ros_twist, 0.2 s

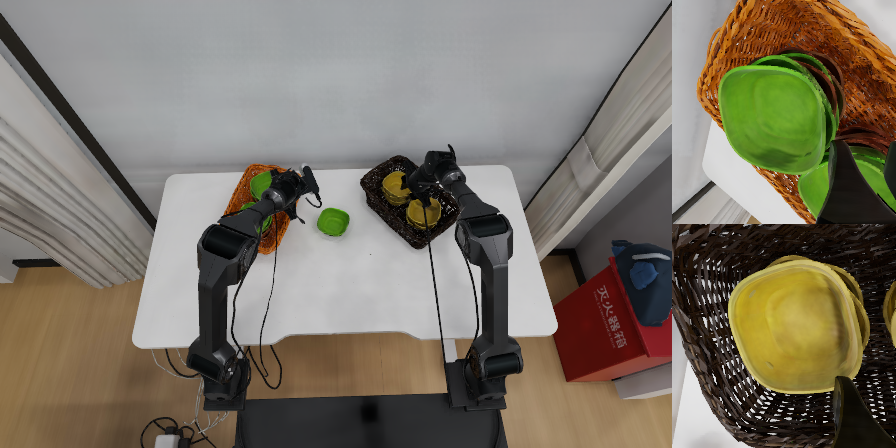R 512 -175 132, 25 21 -95, -86 -40 -31, 27. L 469 197 165, 41 25 -88, -79 -39 -48, 25. Camera -188 31 1152, 50 1 -87, 0 -100 -1

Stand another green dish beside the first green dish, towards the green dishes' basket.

right_twist: {linear: {x: 0.000, y: 0.000, z: 0.000}, angular: {x: 0.00, y: 0.00, z: 0.00}}
right_gripper: {position: 0.027}
left_twist: {linear: {x: 0.029, y: 0.062, z: -0.028}, angular: {x: 0.00, y: 0.00, z: 0.00}}
left_gripper: {position: 0.026}
